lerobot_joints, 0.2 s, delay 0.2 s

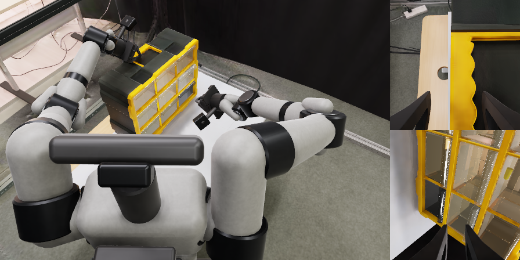R joints -58 44 -77 -81 -40 -13 2, 533 -90 236, 55 62 -56, 20 56 81, 16. L joints -48 11 -14 -60 6 47 -38, 702 155 314, 59 -39 -71, -56 -83 -1, 46. Camera -200 -82 1004, 62 1 -78, 2 -100 0
{"right_j1.pos": -57.5, "right_j2.pos": 44.3, "right_j3.pos": -77.1, "right_j4.pos": -81.3, "right_j5.pos": -40.2, "right_j6.pos": -13.3, "right_j7.pos": 1.8, "right_grip.pos": 18, "left_j1.pos": -48.0, "left_j2.pos": 11.5, "left_j3.pos": -14.3, "left_j4.pos": -59.9, "left_j5.pos": 6.4, "left_j6.pos": 47.0, "left_j7.pos": -37.6, "left_grip.pos": 51}

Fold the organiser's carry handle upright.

{"right_j1.pos": -57.4, "right_j2.pos": 44.6, "right_j3.pos": -75.7, "right_j4.pos": -81.3, "right_j5.pos": -40.4, "right_j6.pos": -14.1, "right_j7.pos": 1.0, "right_grip.pos": 18, "left_j1.pos": -48.2, "left_j2.pos": 11.0, "left_j3.pos": -14.0, "left_j4.pos": -59.0, "left_j5.pos": 6.2, "left_j6.pos": 46.7, "left_j7.pos": -38.4, "left_grip.pos": 51}
